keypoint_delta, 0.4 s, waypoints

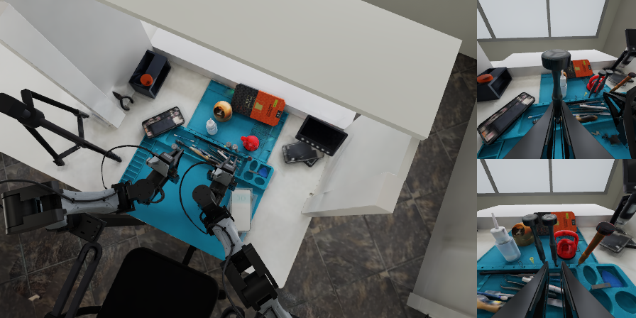R -18 1027 200, 41 19 89, 91 1 -42, 19. L -185 961 216, 54 18 82, 84 -1 -55, 10. Camera 1098, 0 98 20, 100 0 0

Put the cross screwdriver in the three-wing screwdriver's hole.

R507506518506500498497500502 L500500500492501505508500495
